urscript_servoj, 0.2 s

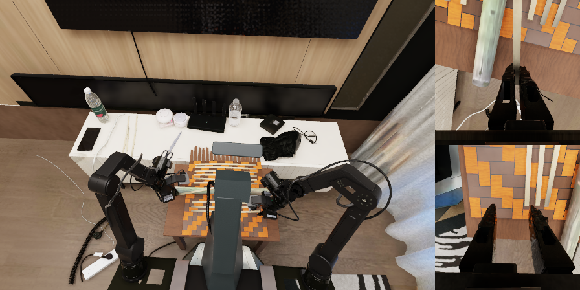R joints 50 81 -37 13 -9 -48, 176 -133 125, -2 38 -92, 100 4 0, 29. L joints -16 81 -32 2 -11 60, 238 221 85, 10 -35 -93, -96 -27 -1, 7. Camera -147 26 1049, 56 3 -83, 6 -100 1
servoj([0.8754, 1.4199, -0.6462, 0.2184, -0.1489, -0.8393]) # right
rq_move(179) # right
servoj([-0.2869, 1.4162, -0.5650, 0.0432, -0.1855, 1.0409]) # left
rq_move(237) # left

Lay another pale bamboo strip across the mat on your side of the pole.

rq_move(177) # right
servoj([-0.5843, 1.4154, -0.4752, -0.0275, -0.0397, 0.9519]) # left
rq_move(255) # left
